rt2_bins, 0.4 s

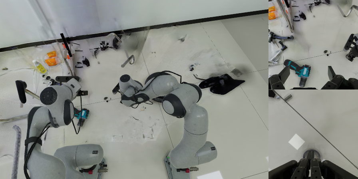R 466 71 23, 0 0 -100, 84 -54 0, 3. L 353 356 392, 50 -1 -87, 0 -100 1, 87. Camera -99 34 1256, 48 -3 -88, -1 -100 2

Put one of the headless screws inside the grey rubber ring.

0 128 128 128 128 128 128 209 128 128 128 128 128 128 1
